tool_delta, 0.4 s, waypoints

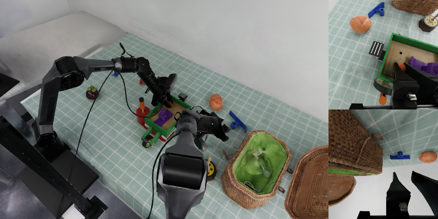R 223 688 462, 71 62 34, -46 3 89, 42. L 18 727 607, 54 82 -20, -36 1 -93, 16. Camera 826, 0 79 62, 100 1 0

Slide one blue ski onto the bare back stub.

R520540620491514498499 L500500500500500500491
